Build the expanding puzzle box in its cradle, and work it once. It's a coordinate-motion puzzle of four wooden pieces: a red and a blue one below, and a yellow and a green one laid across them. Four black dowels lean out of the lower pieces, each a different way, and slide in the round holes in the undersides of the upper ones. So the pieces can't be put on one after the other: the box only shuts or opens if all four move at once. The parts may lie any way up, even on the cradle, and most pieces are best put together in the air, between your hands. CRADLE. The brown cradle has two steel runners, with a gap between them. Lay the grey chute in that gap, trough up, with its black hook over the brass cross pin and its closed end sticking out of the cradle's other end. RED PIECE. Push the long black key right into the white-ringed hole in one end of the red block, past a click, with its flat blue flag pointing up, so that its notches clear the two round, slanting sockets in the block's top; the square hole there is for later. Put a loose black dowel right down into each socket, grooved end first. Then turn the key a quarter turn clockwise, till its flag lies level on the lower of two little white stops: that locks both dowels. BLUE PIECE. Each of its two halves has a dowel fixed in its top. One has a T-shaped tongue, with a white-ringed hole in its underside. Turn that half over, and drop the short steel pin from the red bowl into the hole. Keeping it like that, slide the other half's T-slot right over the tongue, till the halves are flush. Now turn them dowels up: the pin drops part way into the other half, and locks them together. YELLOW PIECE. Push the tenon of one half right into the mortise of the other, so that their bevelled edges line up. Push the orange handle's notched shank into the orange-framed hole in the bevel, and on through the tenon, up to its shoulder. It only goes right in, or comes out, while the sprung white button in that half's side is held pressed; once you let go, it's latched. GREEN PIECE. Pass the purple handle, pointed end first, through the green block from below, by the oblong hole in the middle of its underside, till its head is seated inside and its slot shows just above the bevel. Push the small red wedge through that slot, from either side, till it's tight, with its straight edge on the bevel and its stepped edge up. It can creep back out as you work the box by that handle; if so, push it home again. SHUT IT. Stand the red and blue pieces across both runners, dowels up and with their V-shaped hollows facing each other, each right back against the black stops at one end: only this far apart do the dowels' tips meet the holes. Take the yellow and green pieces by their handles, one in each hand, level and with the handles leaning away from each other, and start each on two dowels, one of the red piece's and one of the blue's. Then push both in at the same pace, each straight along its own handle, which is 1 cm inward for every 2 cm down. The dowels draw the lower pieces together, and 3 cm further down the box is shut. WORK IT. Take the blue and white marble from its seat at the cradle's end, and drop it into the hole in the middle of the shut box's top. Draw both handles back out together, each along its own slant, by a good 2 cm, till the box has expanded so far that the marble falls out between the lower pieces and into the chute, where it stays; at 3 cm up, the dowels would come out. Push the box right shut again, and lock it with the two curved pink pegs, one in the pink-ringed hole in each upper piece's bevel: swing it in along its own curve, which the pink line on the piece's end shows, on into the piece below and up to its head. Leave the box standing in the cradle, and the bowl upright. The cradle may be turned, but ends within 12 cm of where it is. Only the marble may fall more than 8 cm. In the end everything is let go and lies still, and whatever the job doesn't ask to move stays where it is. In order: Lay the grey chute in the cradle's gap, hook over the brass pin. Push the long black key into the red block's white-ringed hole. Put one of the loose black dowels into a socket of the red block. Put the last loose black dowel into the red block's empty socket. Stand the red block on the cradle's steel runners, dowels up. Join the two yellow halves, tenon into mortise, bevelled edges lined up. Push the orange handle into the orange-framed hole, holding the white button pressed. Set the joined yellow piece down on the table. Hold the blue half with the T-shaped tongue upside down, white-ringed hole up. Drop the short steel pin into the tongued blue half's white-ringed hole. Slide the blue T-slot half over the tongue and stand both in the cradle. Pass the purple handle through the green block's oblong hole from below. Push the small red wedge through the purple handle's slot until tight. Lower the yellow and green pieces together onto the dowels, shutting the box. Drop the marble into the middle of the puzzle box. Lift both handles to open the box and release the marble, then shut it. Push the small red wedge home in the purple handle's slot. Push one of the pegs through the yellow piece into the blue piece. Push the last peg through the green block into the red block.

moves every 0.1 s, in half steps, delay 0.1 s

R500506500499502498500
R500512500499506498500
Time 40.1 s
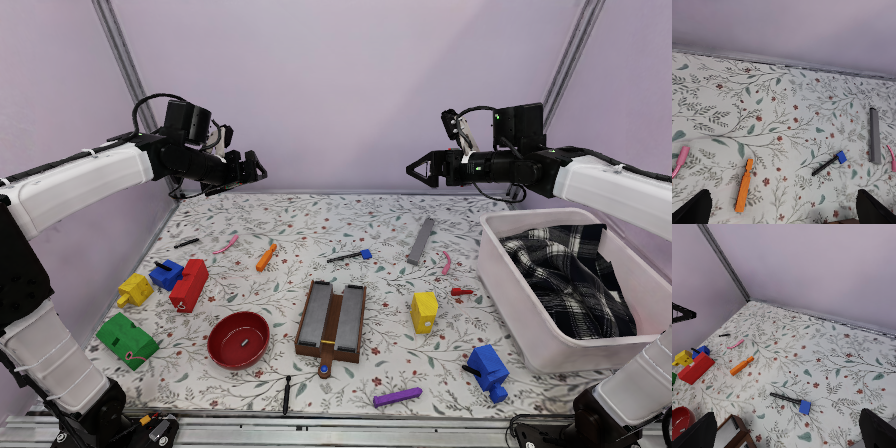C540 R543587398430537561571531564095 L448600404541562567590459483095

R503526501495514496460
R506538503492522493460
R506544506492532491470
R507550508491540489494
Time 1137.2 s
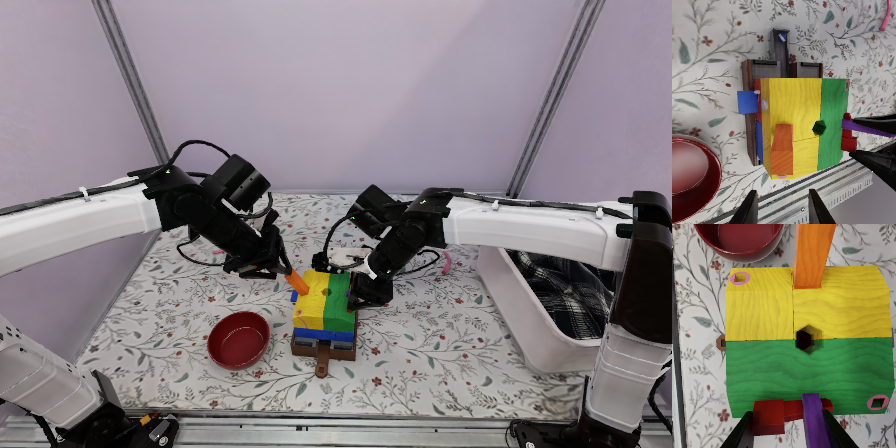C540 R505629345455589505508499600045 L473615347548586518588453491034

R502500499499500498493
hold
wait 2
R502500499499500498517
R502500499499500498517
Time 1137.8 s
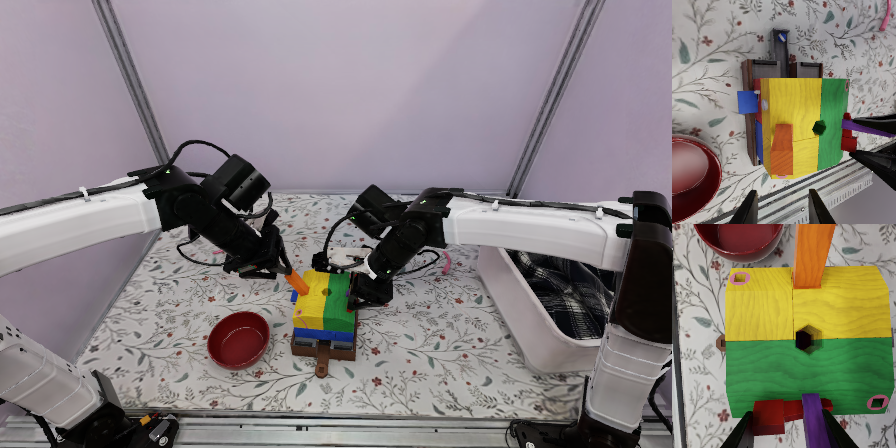C540 R505629345455589505508499600045 L473615347548586518588453491034

R502500499499500498514
R500492500
R497488502
R497486502
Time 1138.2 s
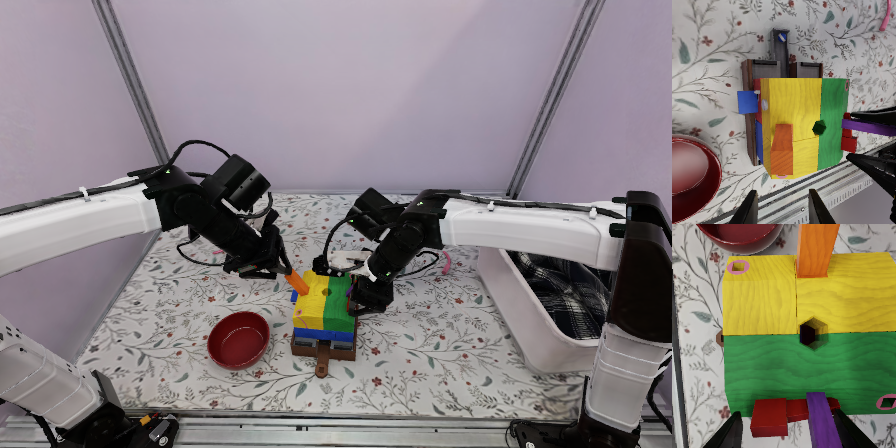C540 R505631344457590503508501600061 L473615347548586518588453491034

R495486503503500505500
R495486503503500505500
R495486503
R495486503
R495486503
R495486503
R495488503
R495488503
R495488503
R495488503
R495488503
R497488502
R497488502
R498488501
R498490501
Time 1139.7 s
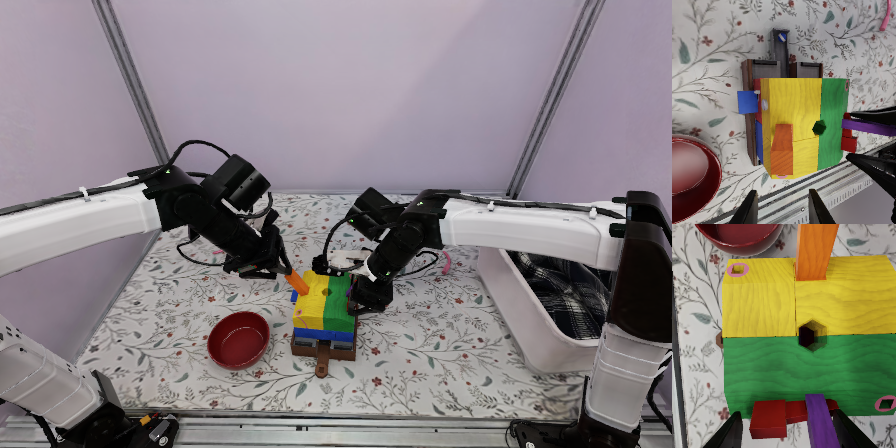C540 R505631345457590503508500600061 L473615347548586518588453491034

R498490501
R498490501
R498490501
R500490500
R500490500
R500492500
R500496500
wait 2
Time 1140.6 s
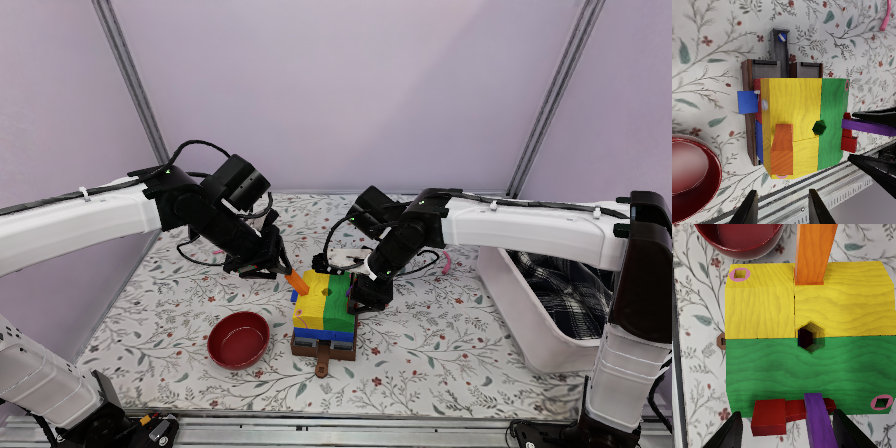C540 R505630345456590504508500600061 L473615347548586518588453491034

R504492503
R508488502
R515474503
R522460502
R531442499
R540430498
R547424499497504495500
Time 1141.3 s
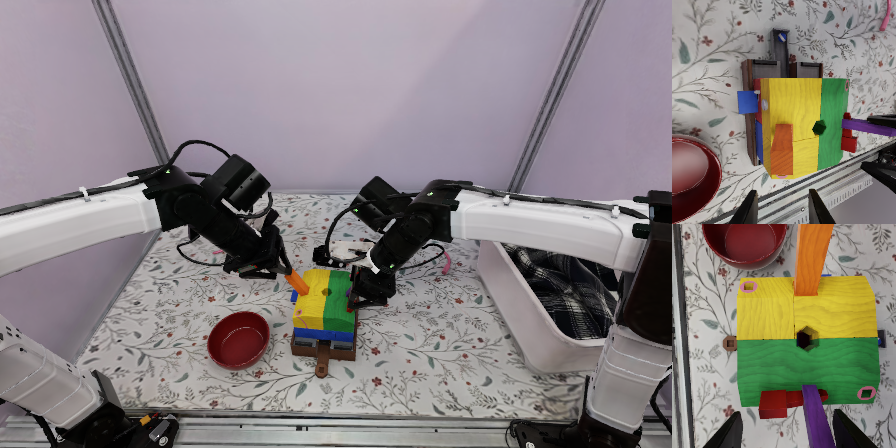C540 R505623344453588505508499600061 L473615347548586518588453491034

R550424499498504492500
R554442502497512490500
R556460505494520490500
R562490516495532487500
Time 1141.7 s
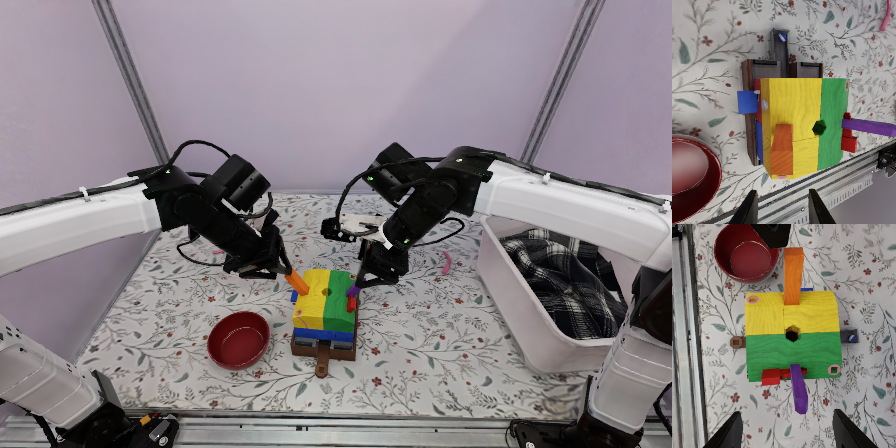C540 R509609345451587508511497599061 L473615347548586518588453491034

R563510527495544487500
R566528536498552488469
R572546542498558488469
R571554550499562487479
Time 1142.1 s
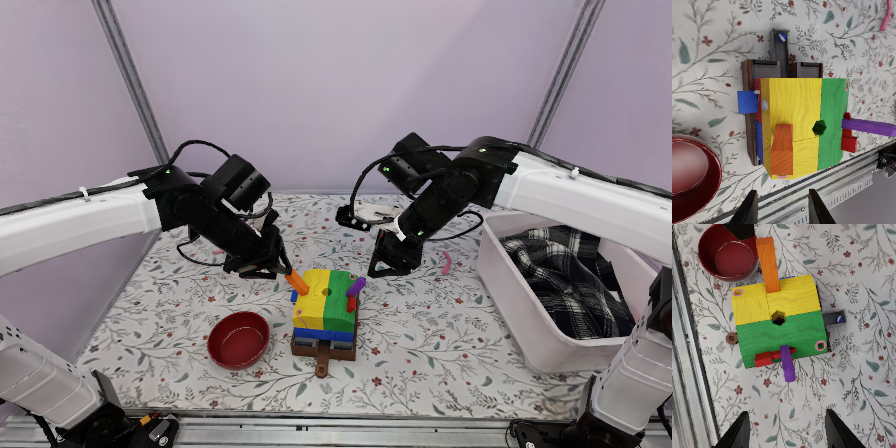C540 R514607347452587513524499597051 L473615347548586518588453491034

R563552556501564490500
R560550558505564493500
R562548557505566493500
R564546558508566493500
